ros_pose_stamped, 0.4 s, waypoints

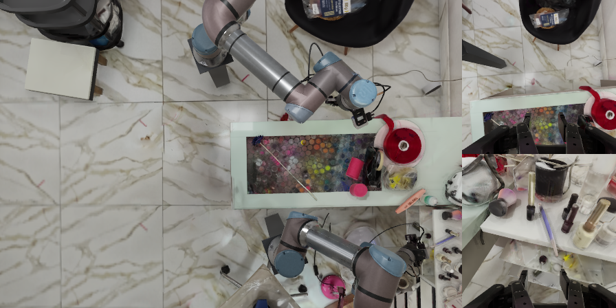R 565 -650 2, 62 -10 -78, -8 -100 6, 51. L 366 44 402, 0 0 -100, 91 -42 0, 43. Camera 0 10 1981, -4 0 -100, 94 -35 -4
right_pose: {position: {x: 0.5654, y: -0.6498, z: 0.0020}, orientation: {x: 0.942, y: -0.026, z: 0.332, w: 0.042}}
right_gripper: {position: 0.0513}
left_pose: {position: {x: 0.3663, y: 0.0443, z: 0.4021}, orientation: {x: 0.842, y: 0.540, z: 0.000, w: 0.001}}
left_gripper: {position: 0.0434}

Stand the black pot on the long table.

right_pose: {position: {x: 0.5634, y: -0.6500, z: -0.1010}, orientation: {x: 0.909, y: -0.100, z: 0.401, w: 0.045}}
right_gripper: {position: 0.0508}
left_pose: {position: {x: 0.3663, y: 0.0445, z: 0.4022}, orientation: {x: 0.842, y: 0.540, z: 0.000, w: 0.001}}
left_gripper: {position: 0.0438}
